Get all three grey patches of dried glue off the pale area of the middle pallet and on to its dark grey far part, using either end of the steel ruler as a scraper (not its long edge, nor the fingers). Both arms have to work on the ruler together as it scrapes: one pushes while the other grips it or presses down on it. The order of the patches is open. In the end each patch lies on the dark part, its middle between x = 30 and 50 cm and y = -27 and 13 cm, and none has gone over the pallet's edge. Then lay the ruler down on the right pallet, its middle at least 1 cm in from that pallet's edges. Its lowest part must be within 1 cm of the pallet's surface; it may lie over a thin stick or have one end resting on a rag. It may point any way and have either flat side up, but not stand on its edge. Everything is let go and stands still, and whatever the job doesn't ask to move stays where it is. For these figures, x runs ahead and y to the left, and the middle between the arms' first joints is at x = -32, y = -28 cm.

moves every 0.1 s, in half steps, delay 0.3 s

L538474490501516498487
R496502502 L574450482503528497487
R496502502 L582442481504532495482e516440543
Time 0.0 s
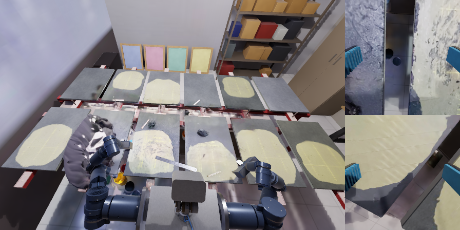C550 R629753334501596528580483558091e673727300 L414752370502596528600498499092e376727328

L582442481504534495485e506428539
L582440481504532495482
L585440481504532495485
L546466489501518498495e508456518
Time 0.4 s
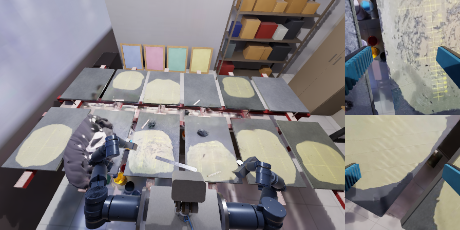C550 R629753334501596528580483558091e673727300 L431740365512595528596496474066e381719335

L508492499e484476500
L497500503
hold
hold
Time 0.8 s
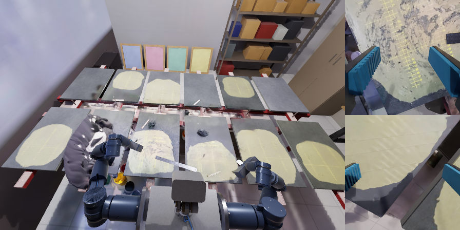C550 R629753334501596528580483558091e673727300 L442732363517594528591495460052e384710340

hold
L504504501498502499500e500504500
L518508500498508499500e506504502
L537510497497518497500e516504506
L556514496496528499500e525506508
L572520493494534498500e534506513
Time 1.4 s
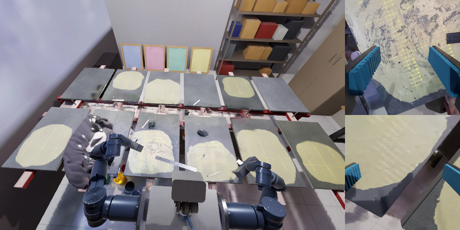C550 R629753334501596528580483558091e673727300 L444733363519595527590494457052e385709341

L586524489494538495500e538510511
L597526486497544495500e542510512
L604528481498548493500e548510512
L607528476498550493500e553510512
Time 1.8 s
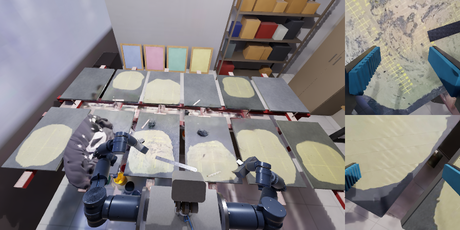C550 R629753334501596528580483558091e673727300 L457736361525595518578491438052e390711342

L612528475499552492500e556510511
L613530473502552489500e556510509
L611530469505550488500e556508506
L607528465506550490500e559504506
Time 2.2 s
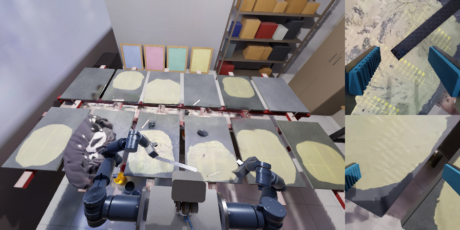C550 R629753334501596528580483558091e673727300 L483743356536593504544487411052e402713345

L601526465506548490500e558504503
L594526467508542488500e552504500
L586524468509538489500e548504499
L574520469509534489500e544502498
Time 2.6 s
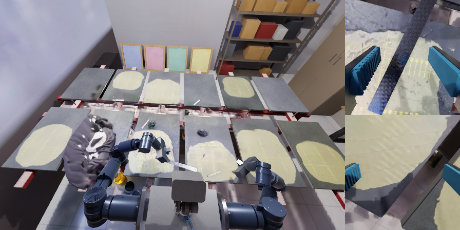C550 R629753334501596528580483558091e673727300 L504748350542590493510488401052e413714346

L562518474508530491500e537502497
L549514479508524494500e531500498
L537510484505516494500e523500498
L521506491503508497500e511500499
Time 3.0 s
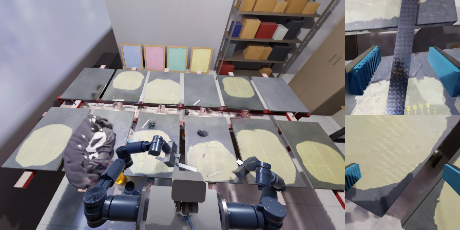C550 R629753334501596528580483558091e673727300 L523754342547587486477497403052e423714346

L507502498e506500500
hold
hold
hold
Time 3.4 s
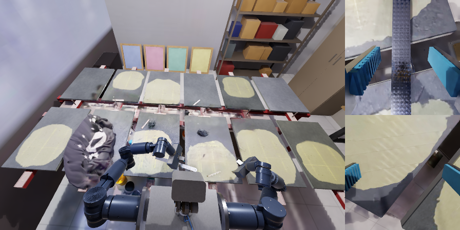C550 R629753334501596528580483558091e673727300 L528755340548586485470500405052e427714346

hold
L500512503500500500489
L502524504500500500489
Re523474488 L502528504e511548481
Re527468487 L502524504e518556476
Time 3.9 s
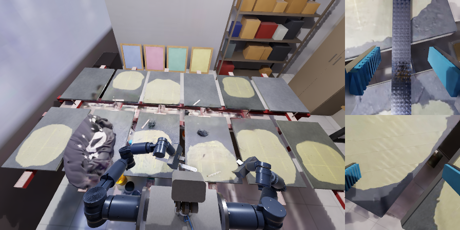C550 R629753334501596528580483558091e673726299 L528756340548586485469500405044e428716345

L501524498
L498526499
L500520500e514540478
Re516478490 L500516500e521546473
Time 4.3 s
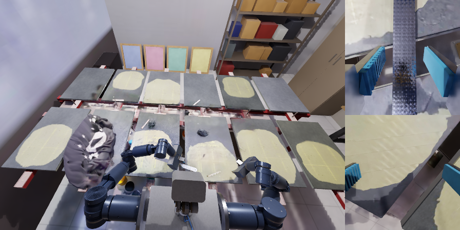C550 R628753334501596528580483558091e675724298 L529761341548586485469500405042e430723342

Re516480490 L500518497
L501512498500500500493
L500504500500500500493e507512492
Le507510492
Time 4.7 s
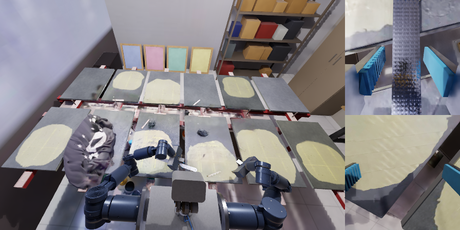C550 R628753334501596527580483558091e677722298 L529766341548586485469500405042e432730339

hold
hold
hold
L500500500500500500465
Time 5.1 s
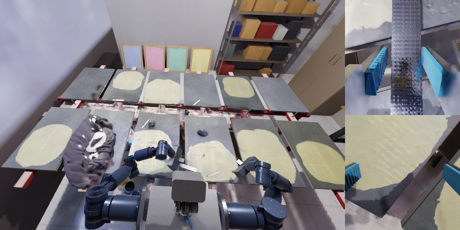C550 R628753334500596527580483558091e677722297 L529766341548586485470500405036e432732338

L501500498500500500465
L500500500500500500473
L500500500500500500473
L500500500500500500473
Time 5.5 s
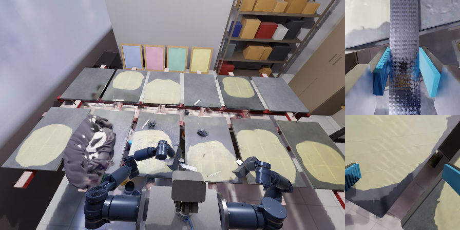C550 R628753334500596527580483558091e677721297 L529766341548586485470500405028e432732337

R492490503503498503477 L500494500
R485482505505494507477 L500488500
R481480507505492507494 L500488500e522516484
R481480507506494505500 L500488500e527522481
R482480508508494507500 L501488498
